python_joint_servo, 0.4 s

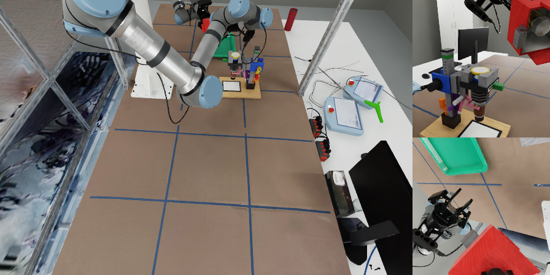R joints 51 -32 92 -158 186 16, 414 28 412, -64 62 -46, -36 -77 -53, 23. L joints -25 -87 -108 -186 -85 -20, 375 229 268, 46 -82 -34, -87 -48 -1, 37. Camera 410 -1103 1005, -3 57 -82, 100 6 1
right.servo_j([0.886, -0.558, 1.604, -2.750, 3.250, 0.284])
right.gripper.move(0.023)
left.servo_j([-0.433, -1.514, -1.879, -3.245, -1.480, -0.355])
left.gripper.move(0.037)

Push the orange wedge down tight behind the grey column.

right.servo_j([0.923, -0.276, 1.377, -2.392, 2.525, 1.210])
right.gripper.move(0.000)
left.servo_j([-0.438, -1.519, -1.872, -3.243, -1.489, -0.361])
left.gripper.move(0.038)
